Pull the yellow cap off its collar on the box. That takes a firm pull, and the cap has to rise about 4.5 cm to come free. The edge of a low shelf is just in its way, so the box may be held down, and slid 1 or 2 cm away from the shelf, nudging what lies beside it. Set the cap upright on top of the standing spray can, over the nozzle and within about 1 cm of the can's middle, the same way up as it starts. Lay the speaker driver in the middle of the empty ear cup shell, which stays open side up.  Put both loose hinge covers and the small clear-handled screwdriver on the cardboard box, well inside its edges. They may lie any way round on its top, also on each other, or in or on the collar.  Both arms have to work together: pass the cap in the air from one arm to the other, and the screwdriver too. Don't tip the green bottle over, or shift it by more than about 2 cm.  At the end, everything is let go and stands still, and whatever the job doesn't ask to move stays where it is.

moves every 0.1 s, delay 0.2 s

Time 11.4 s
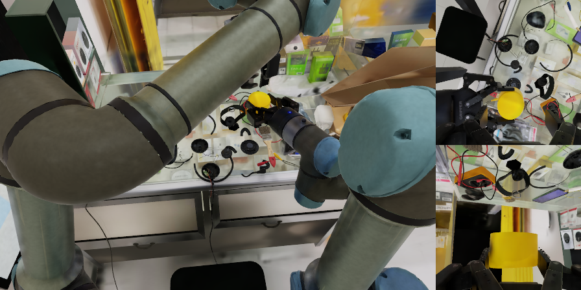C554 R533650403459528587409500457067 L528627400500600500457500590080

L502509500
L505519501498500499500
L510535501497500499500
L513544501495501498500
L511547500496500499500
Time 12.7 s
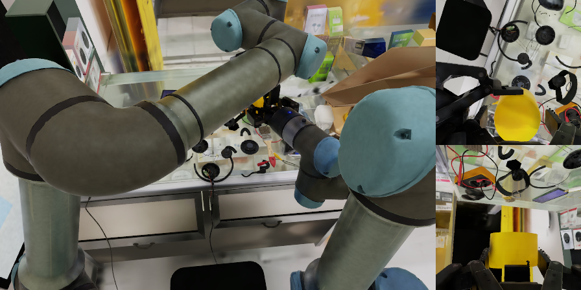C554 R533650403459528587409500457067 L533652400503600494457507590080

L499500500500500501460
L499500500500500501460
L499500500500500501460
hold
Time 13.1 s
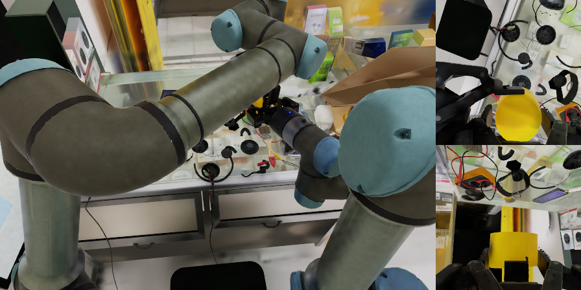C554 R533650403459528587409500457067 L533652400503600494457507590068

hold
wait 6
R501499500500500500514
R501499499500500500513
R501499499500500500513
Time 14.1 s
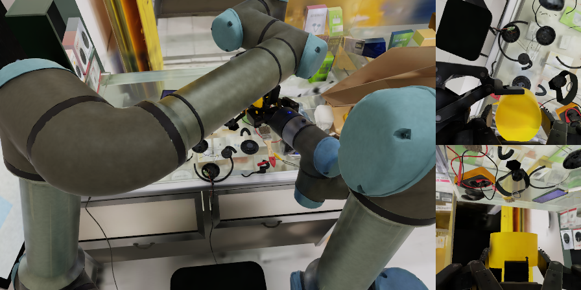C554 R533650403459528587410500457067 L533652400503600494457507590068

R500500499500500500510
R503499493
R506497487
R512494475 L490493502
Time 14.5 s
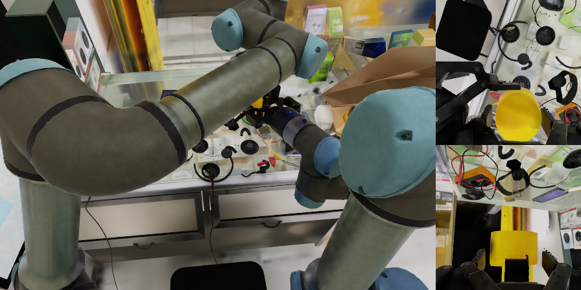C554 R533650402459528587409500457080 L533652400503600494457507590068

R515492467499500500500 L479486505
R512506469491503497470 L456479507500493500490
R506521478483506494470 L442477507501487499490
R498541489474510491471 L427483504500480499490
